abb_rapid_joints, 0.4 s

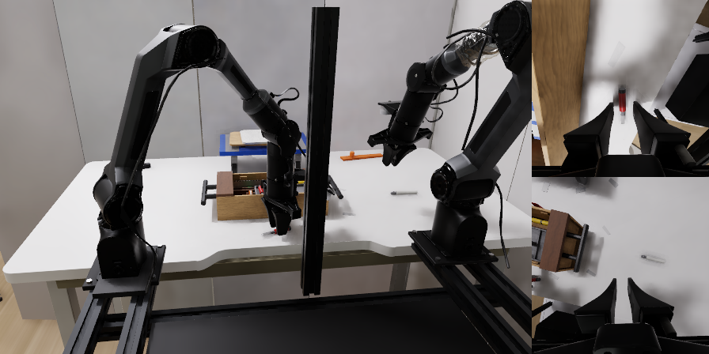R joints 7 67 -32 3 39 -10, 230 -270 130, 33 9 -94, 26 -97 -1, 17. L joints -64 114 -60 0 41 9, 140 10 19, -1 2 -100, -96 -28 0, 30. Camera -617 126 475, 91 -10 -40, -11 -99 0
T_ROB_R: MoveAbsJ [6.6,66.8,-32.2,2.6,39.2,-10.0], vmax, fine, tool0;
T_ROB_R: g_MoveTo 16.8;
T_ROB_L: MoveAbsJ [-64.5,114.0,-59.9,0.4,41.1,8.5], vmax, fine, tool0;
T_ROB_L: g_MoveTo 30.3;

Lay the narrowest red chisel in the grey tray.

T_ROB_R: g_MoveTo 16.6;
T_ROB_L: MoveAbsJ [-64.0,114.5,-59.1,0.5,39.1,8.3], vmax, fine, tool0;
T_ROB_L: g_MoveTo 31.4;
